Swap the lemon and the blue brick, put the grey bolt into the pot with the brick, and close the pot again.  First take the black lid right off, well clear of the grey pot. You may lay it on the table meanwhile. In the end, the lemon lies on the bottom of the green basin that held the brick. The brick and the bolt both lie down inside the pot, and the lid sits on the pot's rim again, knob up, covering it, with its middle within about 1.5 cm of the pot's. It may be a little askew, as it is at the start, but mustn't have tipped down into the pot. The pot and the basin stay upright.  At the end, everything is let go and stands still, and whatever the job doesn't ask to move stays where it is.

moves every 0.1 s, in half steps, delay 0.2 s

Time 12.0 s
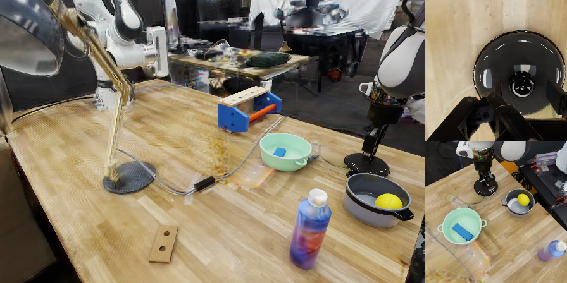C529 R616601397500600499430500428055e634438341

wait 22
R502464496
R505432492
R495400471500498500500
R483378448500494500500
R471400423500492500500
R468430407500490498500
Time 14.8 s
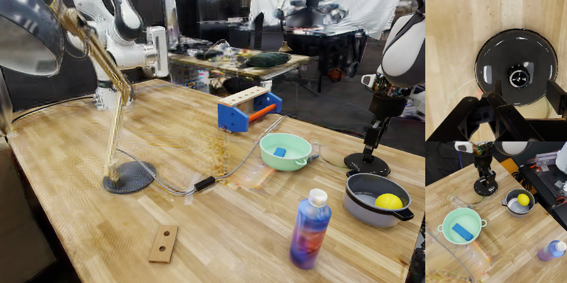C529 R615591396499600500431499428055e637434334

R469460399498490496500
R481482420498492496500
R477490426498492496511
R475494425500492496511
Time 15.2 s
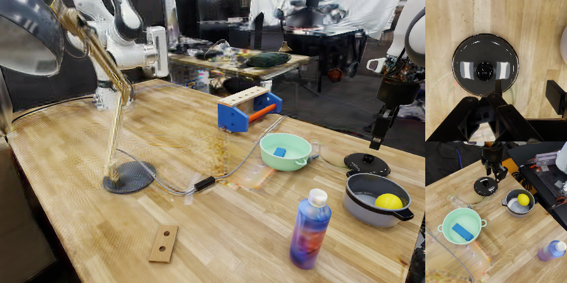C529 R609583383499600499435499424055e641428320

R467496419500490496509
R472496435502492496500
R470496435502492498500
R471498441504492498500
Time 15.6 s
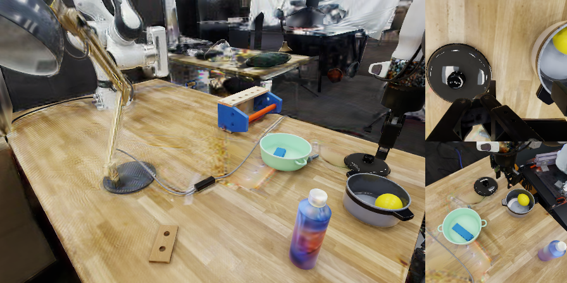C529 R605582370500600497440498420066e643426314

R469498443504492498500
R471500447504494500500
R477498464506496501500
R482502474
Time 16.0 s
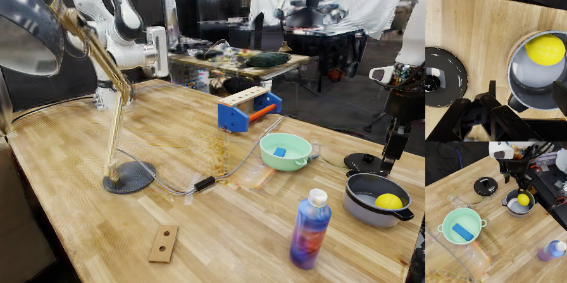C529 R601583362501600497443498418066e643425311

R484506478504498500500
R484508480
R481508484
R481510486
